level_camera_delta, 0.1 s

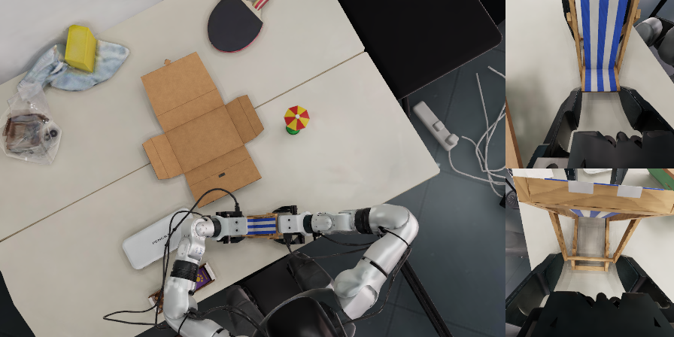R 66 1337 27, -76 65 -4, -4 0 100, 69. L -31 1323 23, 64 77 3, 6 -1 -100, 50. Camera 1354, 0 99 14, 100 0 0

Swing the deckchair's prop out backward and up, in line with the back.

R499496500500500497488 L500498500500499500487
